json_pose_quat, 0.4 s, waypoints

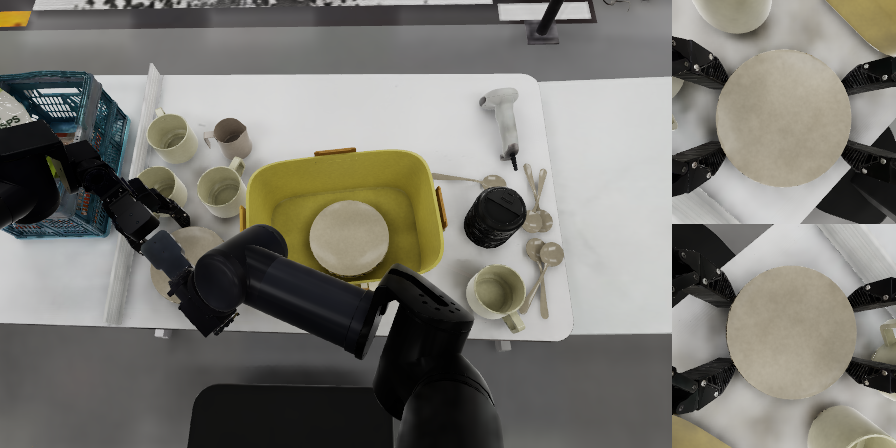R 307 70 8, 22 20 -96, 68 -73 0, 62. L 425 181 10, -20 -18 -96, -69 72 1, 63. Camera 141 -202 845, 35 5 -94, -1 -100 -5
{"right": {"position": [0.307, 0.070, 0.008], "rotation": [0.053, -0.920, -0.362, -0.139], "gripper": 0.062}, "left": {"position": [0.425, 0.181, 0.010], "rotation": [0.126, 0.369, -0.920, 0.047], "gripper": 0.063}}

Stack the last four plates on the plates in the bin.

{"right": {"position": [0.310, 0.072, 0.016], "rotation": [0.062, -0.917, -0.357, -0.164], "gripper": 0.051}, "left": {"position": [0.418, 0.171, 0.012], "rotation": [0.147, 0.358, -0.920, 0.057], "gripper": 0.051}}
